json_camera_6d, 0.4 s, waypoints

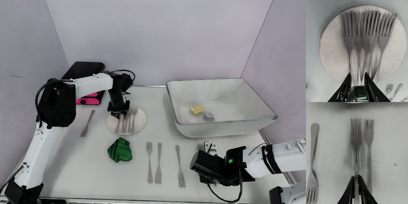R 218 283 670, 1 33 94, 100 3 -2, 7. L -161 79 855, 4 72 69, 100 -3 -3, 26. Camera 677, 2 -75 -66
{"right": {"position": [0.218, 0.283, 0.670], "rotation": [0.031, -0.942, 0.334, 1.000, 0.026, -0.017], "gripper": 0.007}, "left": {"position": [-0.161, 0.079, 0.855], "rotation": [-0.003, -0.695, 0.719, 0.999, -0.033, -0.027], "gripper": 0.026}}

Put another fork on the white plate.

{"right": {"position": [0.113, 0.235, 0.607], "rotation": [0.037, -0.904, 0.426, 0.993, 0.081, 0.084], "gripper": 0.000}, "left": {"position": [-0.337, 0.071, 0.798], "rotation": [-0.045, -0.672, 0.739, 0.999, -0.031, 0.032], "gripper": 0.042}}
